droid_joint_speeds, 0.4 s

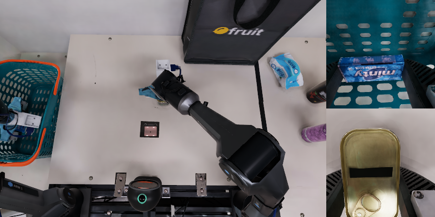R joints 40 121 -90 -12 52 45, 374 -14 168, 26 2 -96, 5 -100 0, 53. L joints 38 119 -62 25 27 114, 275 568 76, 3 29 -96, -99 11 0, 78. Camera 126 -8 860, 26 -1 -96, 1 -100 1

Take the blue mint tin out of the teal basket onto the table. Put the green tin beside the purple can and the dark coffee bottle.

[0.00, -0.05, -0.10, 0.02, 0.15, -0.03, 0.87, -0.23, -0.38, 0.02, -0.07, 0.31, 0.05, 0.60]
